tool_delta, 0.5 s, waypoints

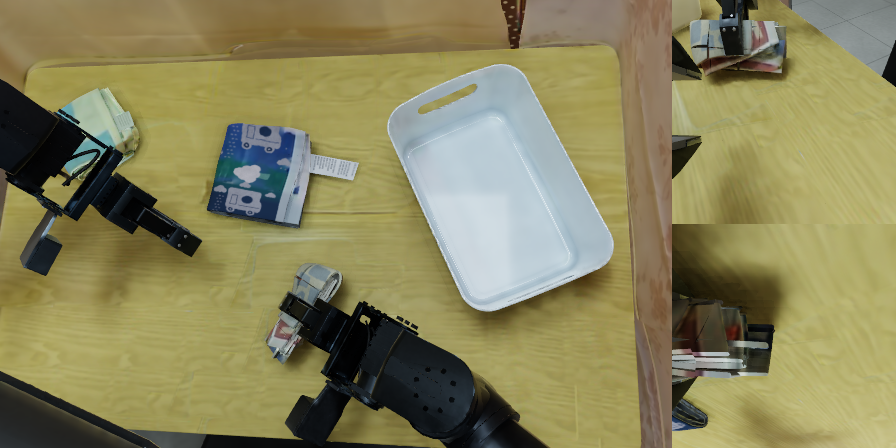R -174 834 77, -61 70 36, -61 -71 36, 48. L -327 762 169, 53 77 -36, -64 64 43, 43. Camera 871, -14 96 23, 99 15 0

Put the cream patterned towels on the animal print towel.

R499492495494500500498 L500500500500500500501
